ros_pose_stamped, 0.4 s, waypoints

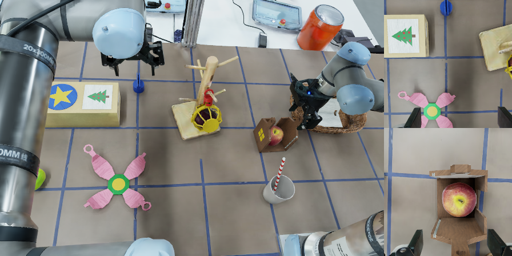R 484 -324 180, -5 8 -100, 100 6 -5, 78. L 494 232 386, 5 -5 -100, 2 -100 5, 88. Camera 1 199 954, 49 -16 -86, -8 -99 14
right_pose: {position: {x: 0.4836, y: -0.3238, z: 0.1796}, orientation: {x: -0.684, y: -0.728, z: -0.009, w: 0.046}}
right_gripper: {position: 0.0782}
left_pose: {position: {x: 0.4939, y: 0.2321, z: 0.3862}, orientation: {x: 0.999, y: 0.013, z: 0.025, w: 0.024}}
left_gripper: {position: 0.0876}

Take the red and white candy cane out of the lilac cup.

right_pose: {position: {x: 0.4533, y: -0.4002, z: 0.2154}, orientation: {x: -0.689, y: -0.697, z: -0.091, w: 0.175}}
right_gripper: {position: 0.0787}
